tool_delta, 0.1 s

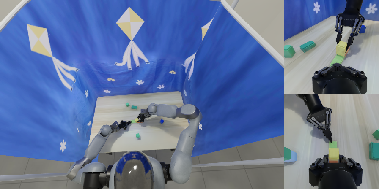R -45 1287 429, -50 87 -3, -7 0 100, 31. L -104 1307 418, 69 56 46, 54 1 -84, 0. Camera 1328, 0 87 50, 100 0 0

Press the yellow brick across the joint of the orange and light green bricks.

R499500501500500500469 L492502501500498499500
